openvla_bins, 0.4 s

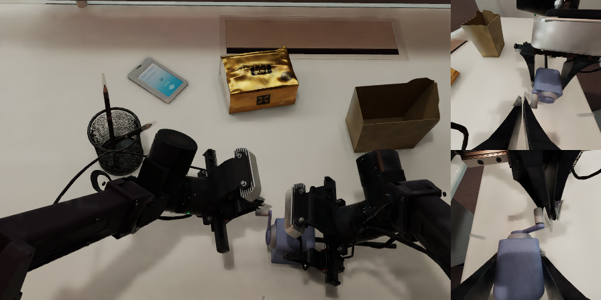R 107 143 858, -74 30 60, 8 -85 52, 57. L 50 87 853, 86 15 49, 13 86 -49, 5. Camera 866, 3 -50 -87

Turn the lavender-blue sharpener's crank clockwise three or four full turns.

128 128 128 128 128 128 130 127 157 103 127 128 129 13
